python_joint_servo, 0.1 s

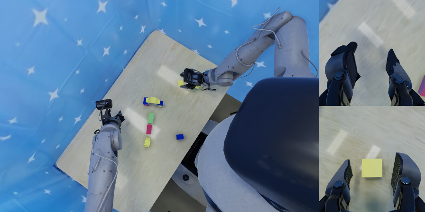R joints 4 -25 -66 -111 -7 22 -32, 336 -246 49, 70 42 -58, 51 -86 0, 60. L joints -1 -50 24 -88 2 5 -25, 513 118 125, 41 -40 -82, -70 -72 0, 39. Camera 260 88 1032, 10 -14 -98, -82 -57 0
right.servo_j([0.063, -0.436, -1.144, -1.946, -0.114, 0.388, -0.551])
right.gripper.move(0.060)
left.servo_j([-0.019, -0.879, 0.411, -1.533, 0.043, 0.084, -0.429])
left.gripper.move(0.039)

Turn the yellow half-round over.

right.servo_j([-0.013, -0.485, -1.112, -1.889, -0.084, 0.385, -0.592])
left.gripper.move(0.038)
